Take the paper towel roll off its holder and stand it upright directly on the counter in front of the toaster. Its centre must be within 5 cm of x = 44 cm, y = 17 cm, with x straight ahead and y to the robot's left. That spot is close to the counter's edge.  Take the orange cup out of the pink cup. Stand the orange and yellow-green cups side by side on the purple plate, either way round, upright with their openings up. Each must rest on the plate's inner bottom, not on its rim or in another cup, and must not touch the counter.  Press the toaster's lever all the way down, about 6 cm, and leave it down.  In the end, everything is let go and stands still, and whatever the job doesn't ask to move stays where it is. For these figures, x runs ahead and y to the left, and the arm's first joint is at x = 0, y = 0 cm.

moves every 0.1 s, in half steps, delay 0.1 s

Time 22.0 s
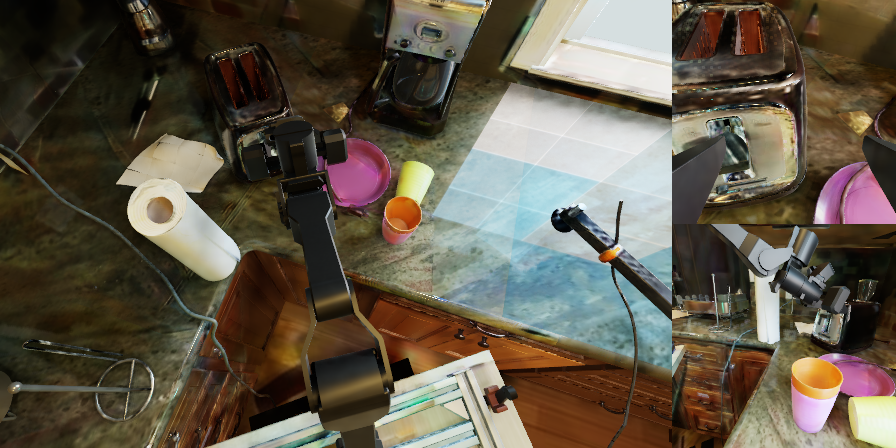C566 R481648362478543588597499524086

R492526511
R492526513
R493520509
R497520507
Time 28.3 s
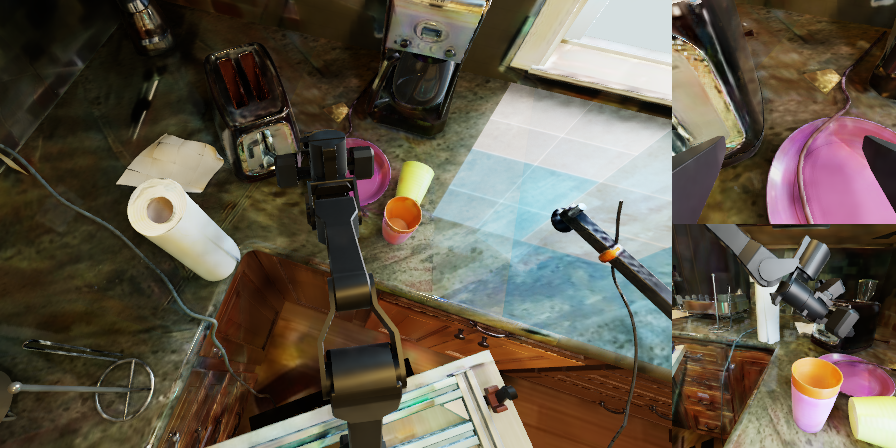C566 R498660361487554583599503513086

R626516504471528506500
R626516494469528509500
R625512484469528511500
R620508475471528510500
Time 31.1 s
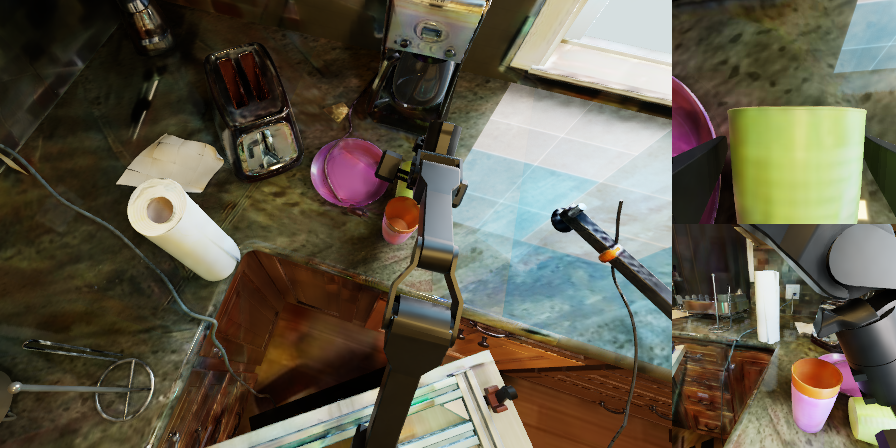C566 R548682356505585552593515468081

R502498500500500500492
R500500500500500500495
R498498500500500500492
R500500500500500500495
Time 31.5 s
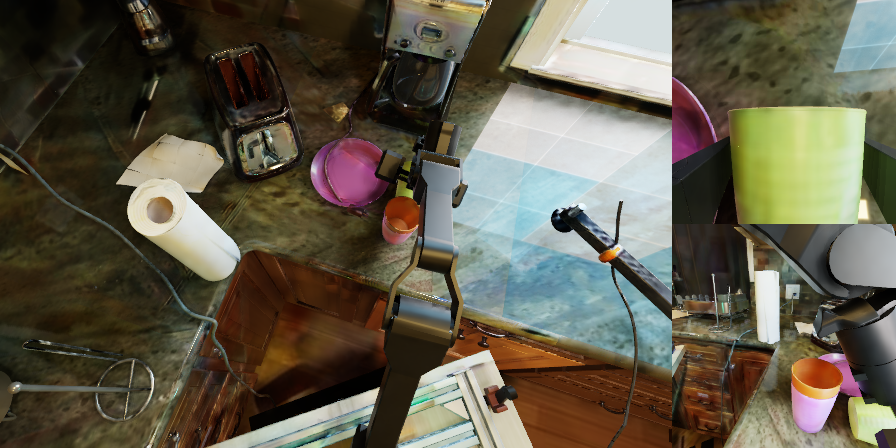C566 R548682356505585552593515468072

R500500500500500500492
R500500500500500500492
R500500500500500500495
R500500500500500500492
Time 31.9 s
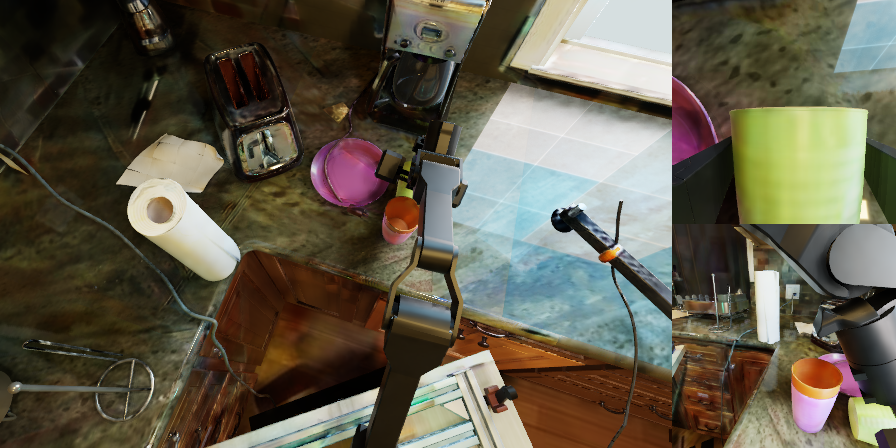C566 R548682356505585553593515468069

R500500500500500500495
R500500500500500500495
R500488500500500500506
R500476500
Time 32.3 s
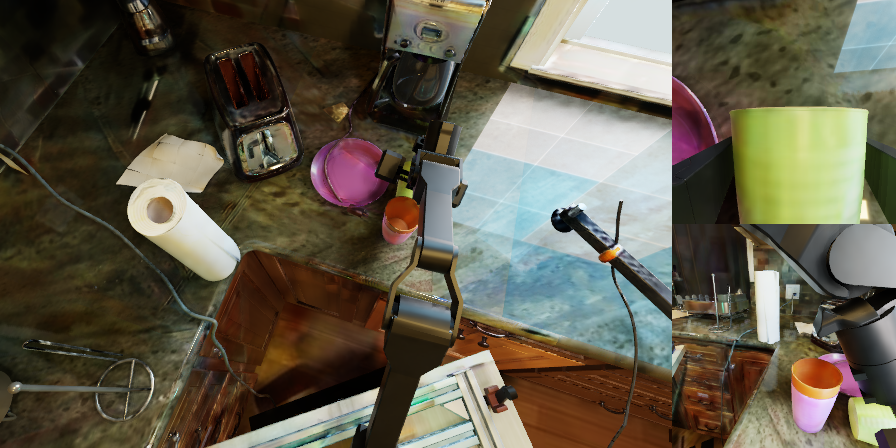C566 R548682356505585552593515468069

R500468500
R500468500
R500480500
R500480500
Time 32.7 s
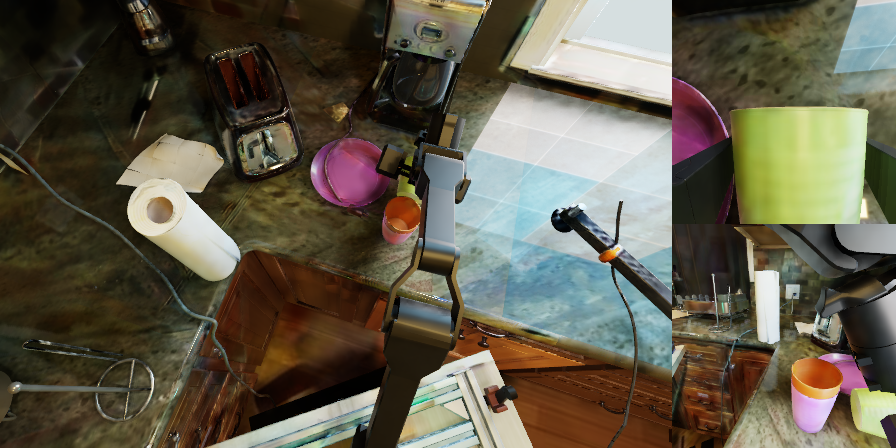C566 R548677356505585552593515468069

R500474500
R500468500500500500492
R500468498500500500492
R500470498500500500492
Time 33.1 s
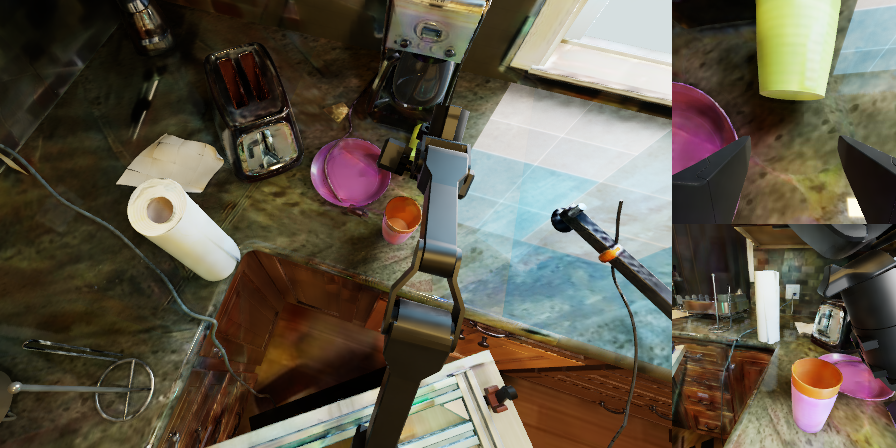C566 R548672357505585552593515468053

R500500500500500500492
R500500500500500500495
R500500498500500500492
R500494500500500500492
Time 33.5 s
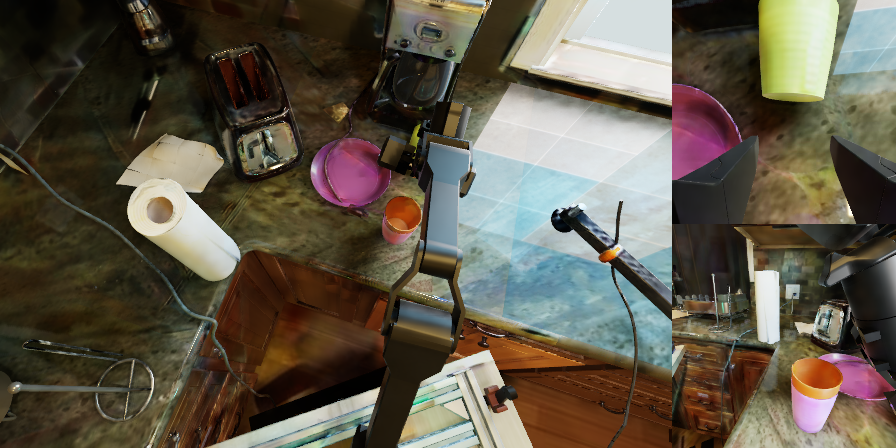C566 R548670356505585552593515468041

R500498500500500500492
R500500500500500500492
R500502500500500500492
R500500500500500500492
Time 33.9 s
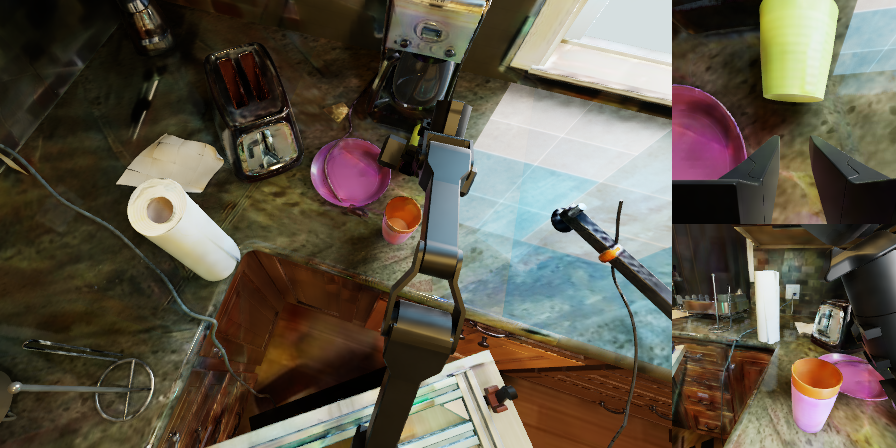C566 R548669356505585552593515468021

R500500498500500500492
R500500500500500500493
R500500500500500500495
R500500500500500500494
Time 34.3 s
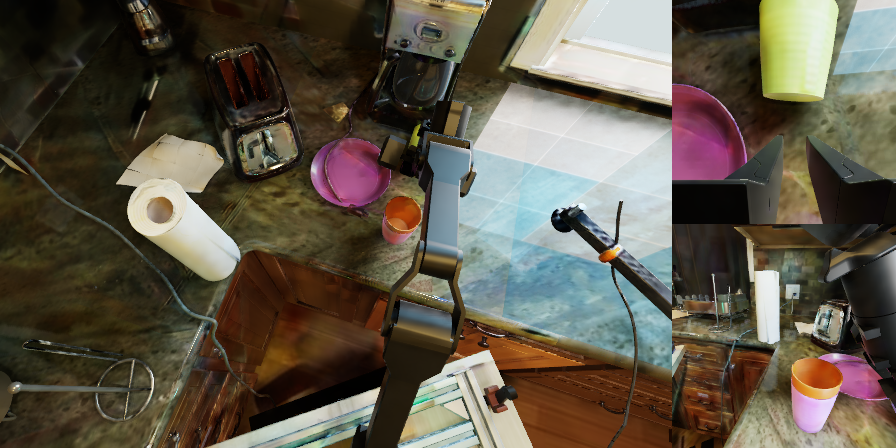C566 R548669356505585552593515468007

hold
hold
R500500500500500500495
R500500500500500500495
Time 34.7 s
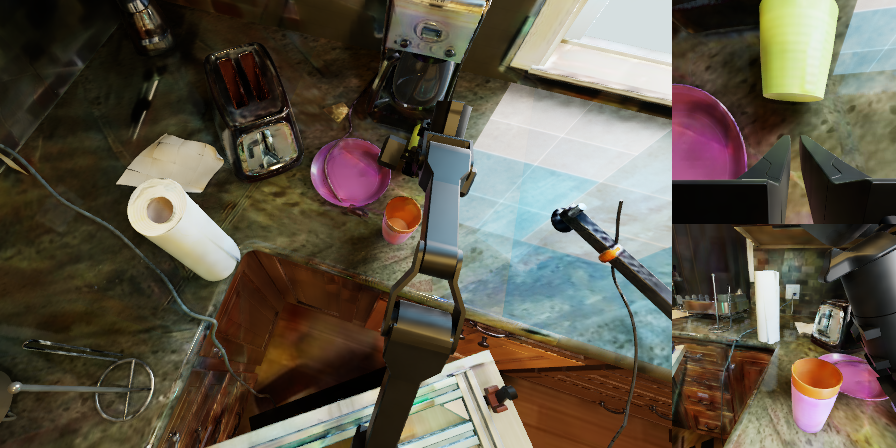C566 R548670356505585552593515468003

hold
hold
R500500500500500500540
R500500500500500500540
R500500500500500500540
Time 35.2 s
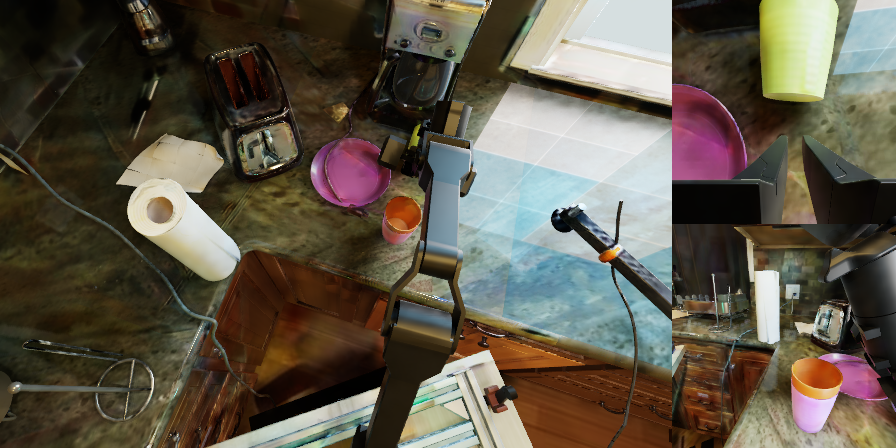C566 R548670356505585552593515468020

R500500500500500500540
R500500500500500500538
R500500500500500500525
hold
